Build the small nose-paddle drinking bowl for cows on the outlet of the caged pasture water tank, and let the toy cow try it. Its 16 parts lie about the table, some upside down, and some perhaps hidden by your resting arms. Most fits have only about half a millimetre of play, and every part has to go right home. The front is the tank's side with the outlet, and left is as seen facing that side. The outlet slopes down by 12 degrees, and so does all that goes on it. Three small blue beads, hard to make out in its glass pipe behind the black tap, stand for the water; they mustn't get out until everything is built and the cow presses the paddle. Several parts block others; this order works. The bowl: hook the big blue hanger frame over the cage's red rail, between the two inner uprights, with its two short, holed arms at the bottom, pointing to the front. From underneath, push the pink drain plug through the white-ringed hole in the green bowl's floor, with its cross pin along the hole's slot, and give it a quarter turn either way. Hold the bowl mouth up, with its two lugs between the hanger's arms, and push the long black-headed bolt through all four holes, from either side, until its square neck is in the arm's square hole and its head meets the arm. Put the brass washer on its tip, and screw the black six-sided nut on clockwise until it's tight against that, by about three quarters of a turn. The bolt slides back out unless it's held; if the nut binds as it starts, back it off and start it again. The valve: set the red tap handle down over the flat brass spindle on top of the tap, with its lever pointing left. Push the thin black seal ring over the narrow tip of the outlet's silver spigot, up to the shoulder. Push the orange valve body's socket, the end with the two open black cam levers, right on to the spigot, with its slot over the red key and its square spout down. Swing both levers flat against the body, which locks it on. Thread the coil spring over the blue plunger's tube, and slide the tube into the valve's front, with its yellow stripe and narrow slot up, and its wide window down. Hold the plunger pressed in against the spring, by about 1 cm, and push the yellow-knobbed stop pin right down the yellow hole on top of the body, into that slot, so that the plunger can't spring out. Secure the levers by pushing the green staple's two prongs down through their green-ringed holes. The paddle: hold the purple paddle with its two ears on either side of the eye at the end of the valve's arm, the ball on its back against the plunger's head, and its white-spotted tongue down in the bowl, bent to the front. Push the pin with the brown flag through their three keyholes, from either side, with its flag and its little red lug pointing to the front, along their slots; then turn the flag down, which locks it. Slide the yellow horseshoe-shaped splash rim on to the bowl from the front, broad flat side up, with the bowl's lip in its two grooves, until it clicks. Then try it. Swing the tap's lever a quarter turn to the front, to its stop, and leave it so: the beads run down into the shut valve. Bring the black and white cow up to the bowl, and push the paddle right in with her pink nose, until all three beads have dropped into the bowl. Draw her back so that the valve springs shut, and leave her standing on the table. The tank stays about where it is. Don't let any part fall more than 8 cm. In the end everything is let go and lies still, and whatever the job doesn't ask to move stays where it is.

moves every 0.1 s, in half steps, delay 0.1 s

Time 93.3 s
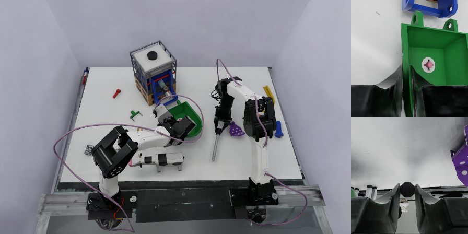C559 R561736373488594467596503474022 L501727381476553581581465547010

R500506500
R500506500
R500506500
R500506500
R500506500
R500506500
R505494523510496510490
R508482547521492520490
R514470573534490531490
R517462597545492537490
R520458606549492538490
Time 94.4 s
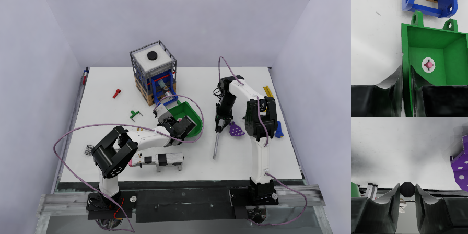C559 R563735379479594474596515477022 L501727381476553581581465547010

R518452607552492540490
R514446610556494539490
R514446610556498539490
R513446614556504539490
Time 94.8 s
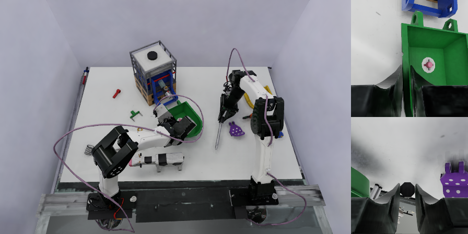C559 R566731391463593491592535483022 L501727381476553581581465547010

R512444620558508538490
R509448623555518537490
R506452621551526536490
R502456618545534535490
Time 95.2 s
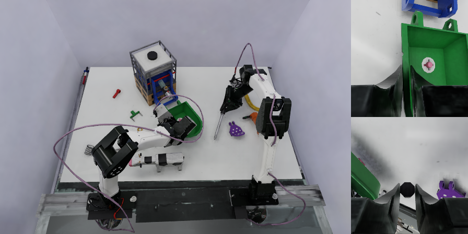C559 R569728404450586511584551485022 L501727381476553581581465547010

R497460615537540537490
R495468606529544539490
R492468604527546539490
R492472600521546540490
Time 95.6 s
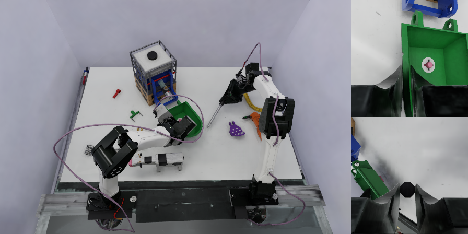C559 R569728416442576529573564475022 L501727381476553581581465547010

R492470600520546543490
R489468599518544545490
R488474593514544546490
R482482586511540549490
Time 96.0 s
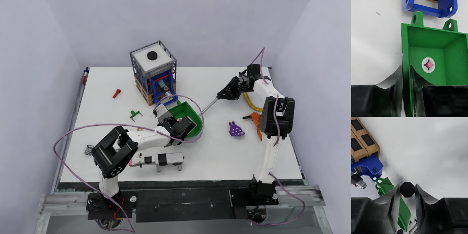C559 R567727426439565544555576464022 L501727381476553581581465547010

R477488583507536552490
R473494582508532556490
R468502579509528557490
R457504573517520558490
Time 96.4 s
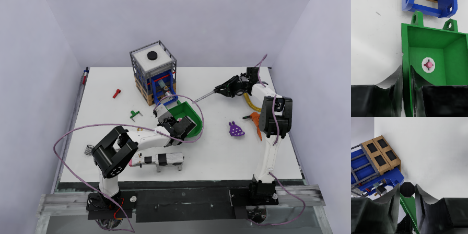C559 R564728435435552555530584455022 L501727381476553581581465547010

R451498572527512556490
R441490564541500548490
R440482554551492538490
R453472539549490526490
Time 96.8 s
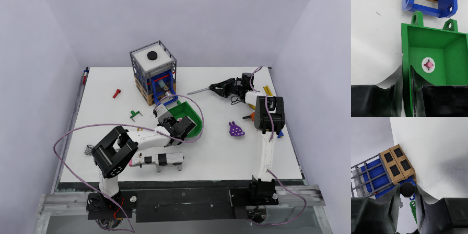C559 R557734443429534562508591460022 L501727381476553581581465547010

R462462533551490519490
R470450531554490515490
R472456529554490513490
R474466520545492510490
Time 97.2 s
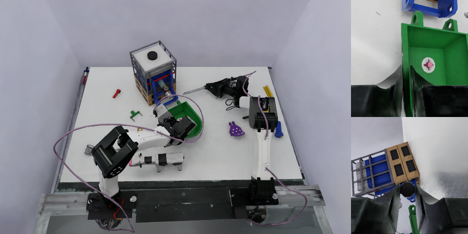C559 R553734446425519563503597475022 L501727381476553581581465547010

R476470513541492509490
R478468511541494507490
R478468513544494507490
R476470513544494507490
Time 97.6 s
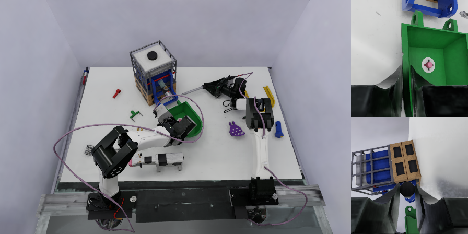C559 R550734447423510563501599486022 L501727381476553581581465547010

R480474511540494505490
R485474507532496505490
R491472504526498505490
R495470505521498503490
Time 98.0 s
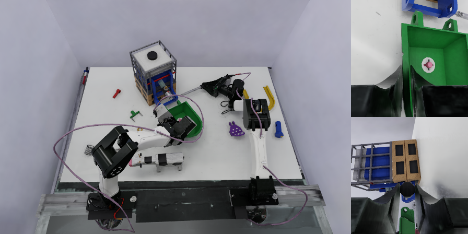C559 R548735448421504561500600494022 L501727381476553581581465547010

R495472505519500504490
R495474505519500504490
R497480505517500502490
R497486503513500501490
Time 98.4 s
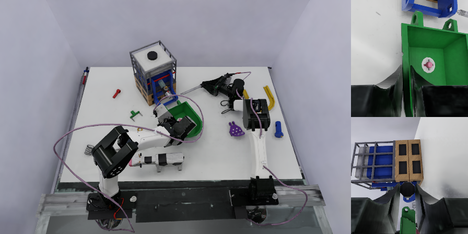C559 R548732449421500561499600499022 L501727381476553581581465547010

R498490502509500502490
R500492500506500501490
R500494502
hold
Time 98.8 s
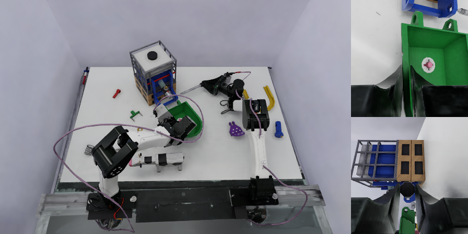C559 R548731449421497561498600503022 L501727381476553581581465547010

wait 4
L497502505
L494504510
L493504514
L491508516500500498491
